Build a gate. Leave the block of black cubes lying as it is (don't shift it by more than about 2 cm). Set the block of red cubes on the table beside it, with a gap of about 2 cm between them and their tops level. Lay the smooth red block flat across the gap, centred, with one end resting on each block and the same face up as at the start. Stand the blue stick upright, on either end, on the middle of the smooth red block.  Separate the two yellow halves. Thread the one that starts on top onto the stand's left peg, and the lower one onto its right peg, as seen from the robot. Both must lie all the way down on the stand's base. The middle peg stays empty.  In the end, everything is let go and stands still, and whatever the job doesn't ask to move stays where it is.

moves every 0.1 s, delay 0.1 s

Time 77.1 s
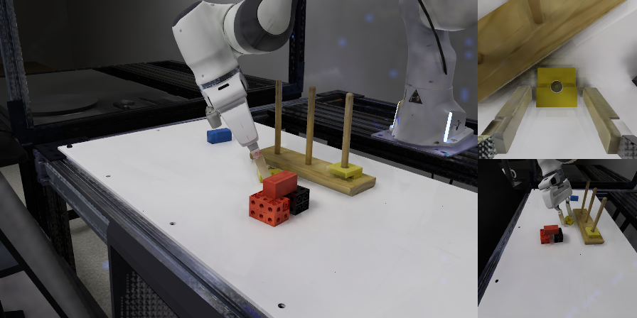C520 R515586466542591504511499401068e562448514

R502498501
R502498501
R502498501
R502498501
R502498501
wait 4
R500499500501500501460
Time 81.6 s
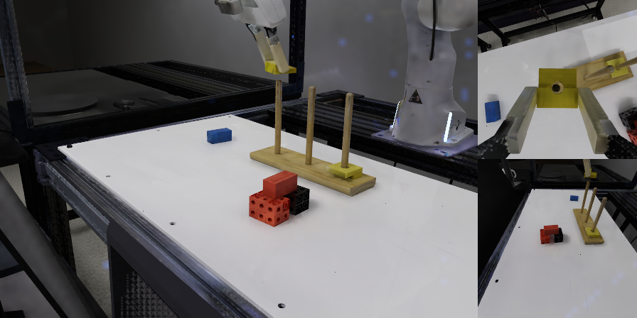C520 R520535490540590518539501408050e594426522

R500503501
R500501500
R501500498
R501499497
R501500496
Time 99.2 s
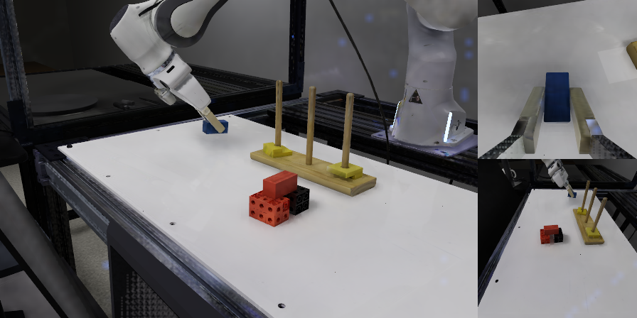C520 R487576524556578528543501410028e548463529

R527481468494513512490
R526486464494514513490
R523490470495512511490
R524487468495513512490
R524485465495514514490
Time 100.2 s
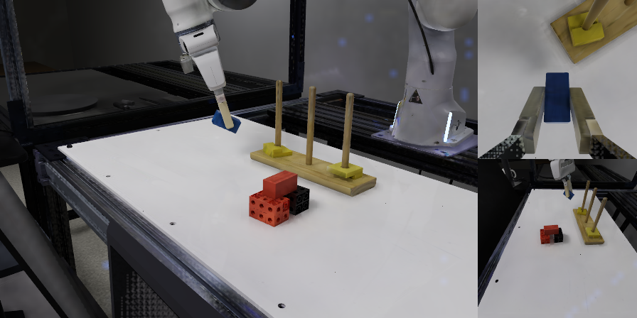C520 R495567496528596505514501401028e571438528

R520484467498514515490
R517486473498512512490
R520484470499513513490
R519483467499514515490
R516485473499512513490
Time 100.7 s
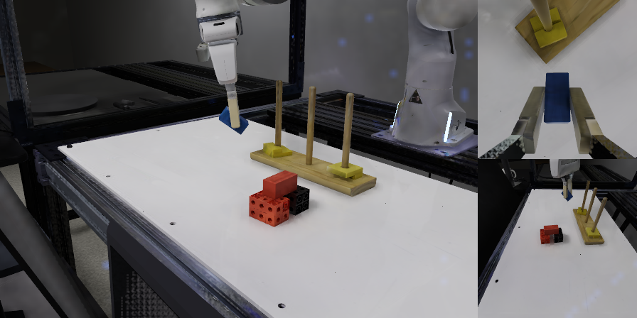C520 R499564484512599501499501400028e581432525

R518484470500513514490
R518483469500514515490
R513485476501512513490
R514485475502512514490
R513484473504513516490
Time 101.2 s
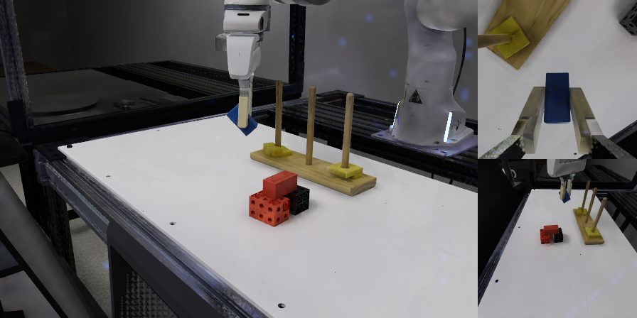C520 R504560471497600500485500401028e590428521

R510486479503511513490
R512485474503511514490
R512483471504512515490
R508485478503511513490
R510484473504512514490
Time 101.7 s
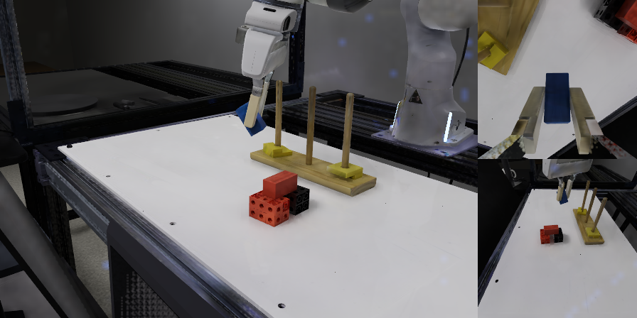C520 R508557458478597508469501405028e595427518

R509483471505513515490
R506484478505511512490
R507484472506512512490
R505484468508513514490
R501487474507512511490
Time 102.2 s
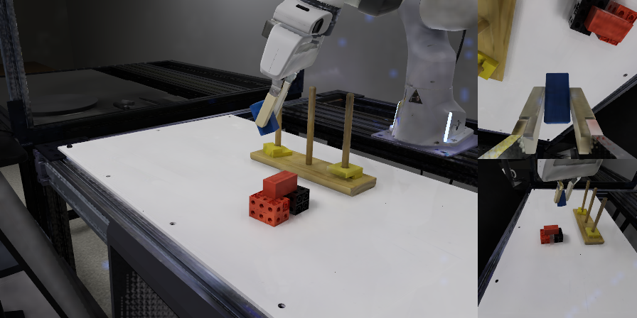C520 R513552448463591518456500410028e596427514

R503493466507512511490
R502498462508513512490
R499501469507512510490
R500508467508512509490
R499512470508512509490
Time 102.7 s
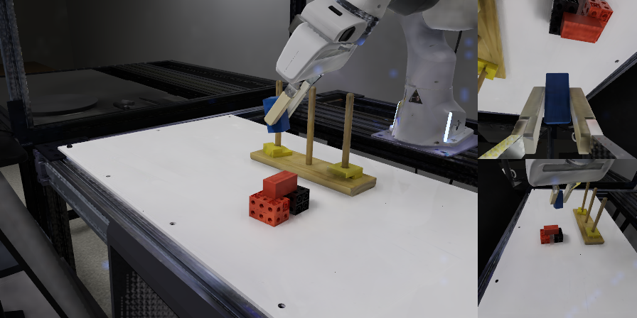C520 R517550436453583531444499417028e592431506

R498513472508511509490
R497512478506509506490
R495514484506507504490
R493514492505506504490
R492513496505506504490
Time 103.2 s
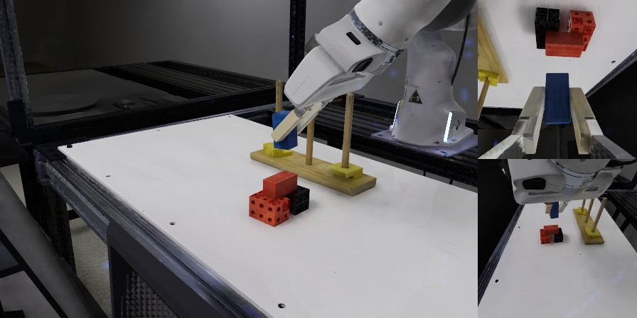C520 R519555428450577540436499423028e585438497

R493512497505505504490
R494510497505505504490
R495509497505504504490
R495508497505504504490
R496508498505504503490
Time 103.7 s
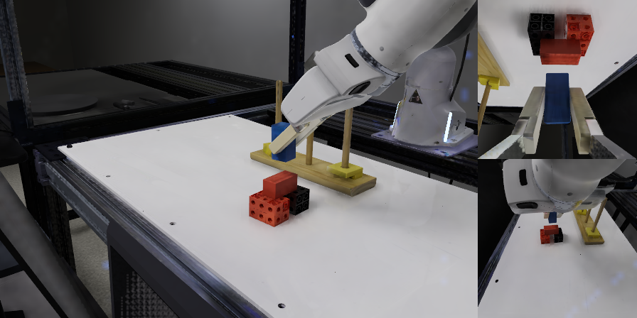C520 R519559427449574545433499426028e582443492

R495506499504503503490
R495504499503503502490
R494501500503502502490
R495499502503502502490
R495498502503501502490
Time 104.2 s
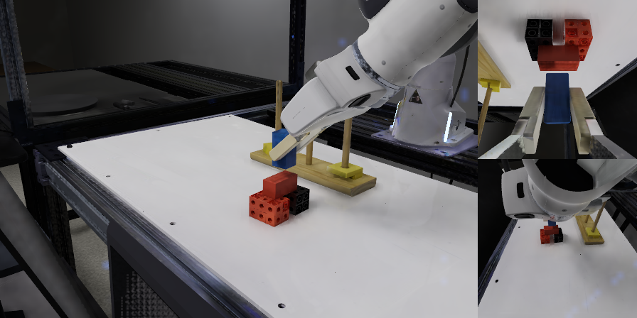C520 R519561426450573547431499427028e581445490

R496499502503501501490
R497500501
R498501500
hold
hold
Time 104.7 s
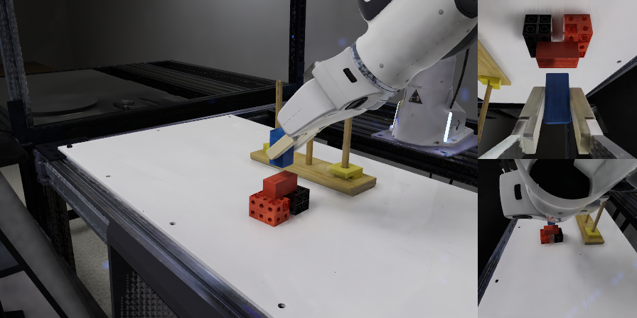C520 R518561427449571549431500428028e581446489

hold
hold
hold
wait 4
R501503501
R501507501
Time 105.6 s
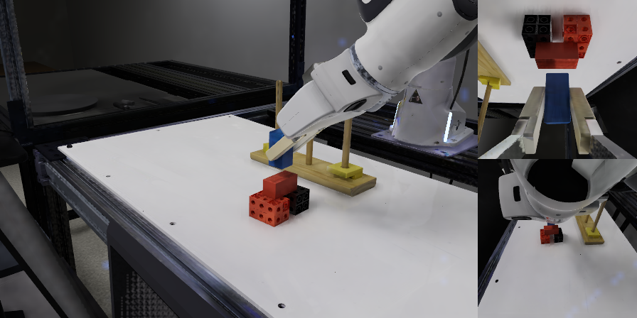C520 R518561427449571549431501428028e581446488

R501510501
R501512501
R501512500
R500512499
R499512498
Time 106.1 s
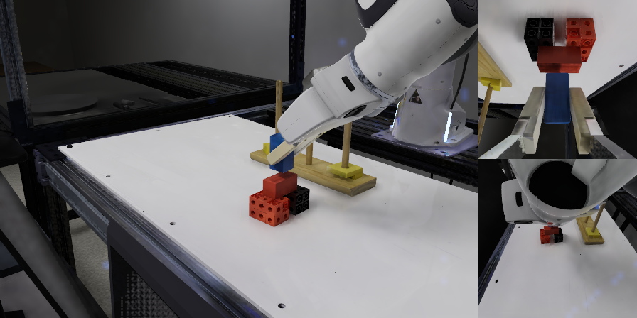C520 R518563427450571550431502428028e580447488

R499511498
R498509497
R498507496
R498505496498500502490
R498504495498500502490
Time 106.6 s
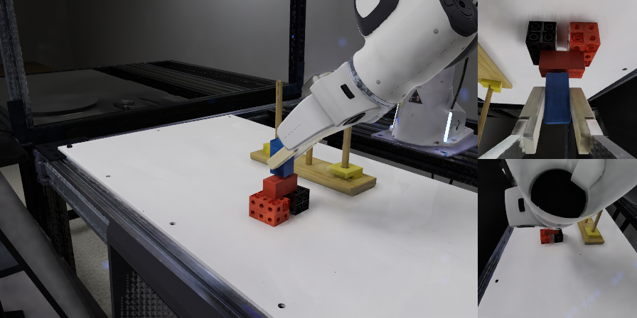C520 R518565428450570551431503428028e580448487

R498504495498500502490
R499505496497501502490
R499504497
R500503499
hold
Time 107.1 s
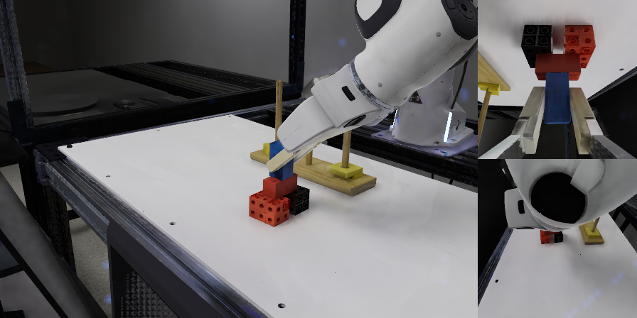C520 R518566427449570549431500428028e579448487

hold
hold
R500499500500499500524
R500498500500499500524
R506490495500500500519
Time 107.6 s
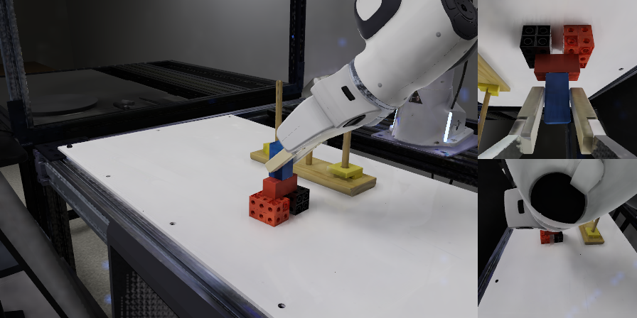C520 R518566427449571549430500428040e580448487

R512481490
R517464486
R522448485
R518442494
R512443504502501497500
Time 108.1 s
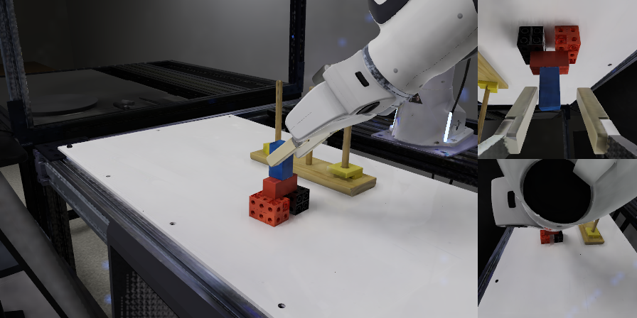C520 R520559421447570547431497428050e582447486

R507459510503501496500
R506475513503501496500
R507489512503501495500
R508496512503501495500
R509497512503501495500
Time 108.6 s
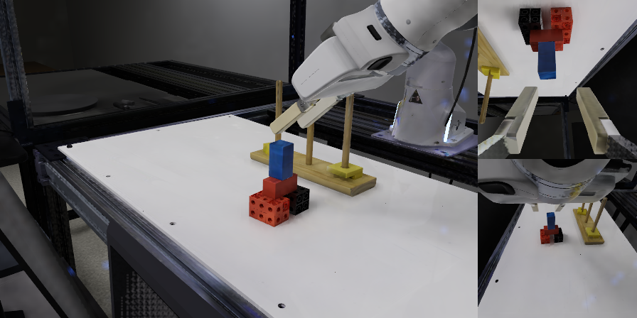C520 R520547419446570547431495427050e586443489

R509497512503501495500
R507497510502501496500
R505496507
R504495504
R503496503
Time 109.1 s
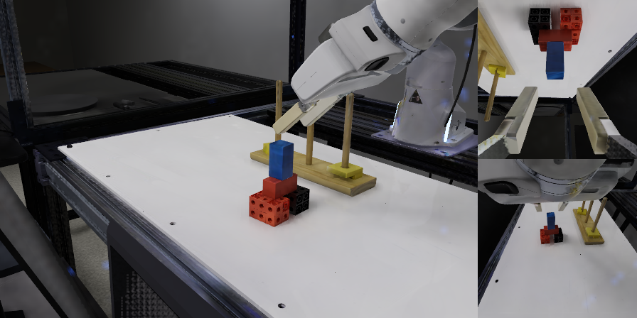C520 R522547422450571549430500428050e585443490

R502498502
hold
hold
hold
R499501499
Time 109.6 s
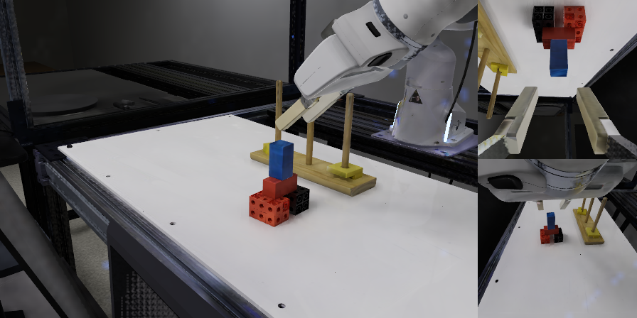C520 R523547423449571550431501428050e586442490

R499501498
R499501498
R499501498
R499501498
R499501498
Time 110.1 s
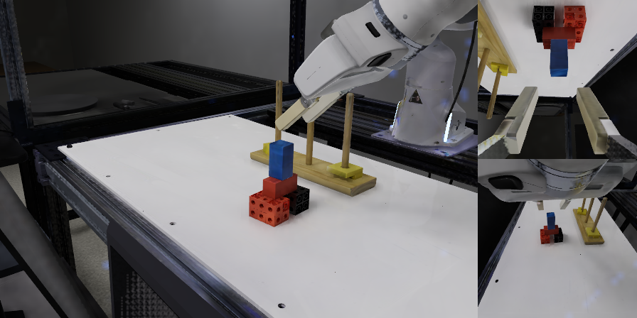C520 R523547423449571550431501428050e586442490

R499501498
R499501498
R499501498
R499501498
R499501498
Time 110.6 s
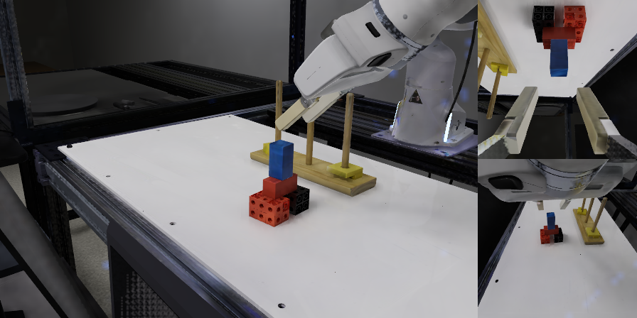C520 R523547423449571550431501428050e586442490

R499501498
R499501498
hold
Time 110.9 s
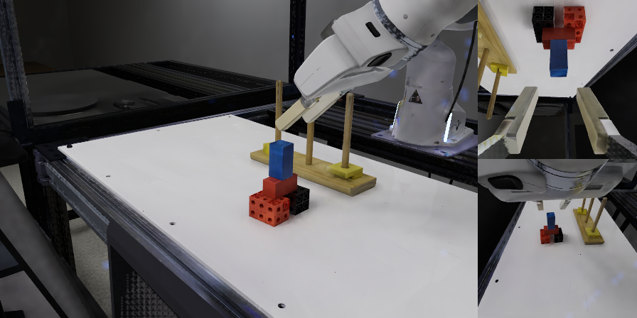C520 R523547423449571549431501428050e586442490

done
